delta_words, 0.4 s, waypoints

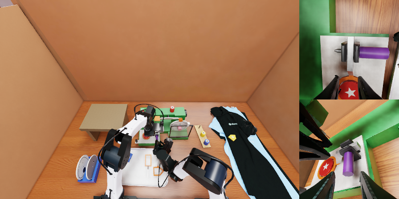R 33 787 366, -22 30 93, 82 58 1, 33. L -10 770 429, 21 97 13, 1 13 -99, 25. Camera 863, -2 71 70, 100 3 0

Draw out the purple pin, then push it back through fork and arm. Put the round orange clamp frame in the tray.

R left 6 down 8 away 27 close 1 L right 6 down 15 tipnear 5 cw 1 close 1
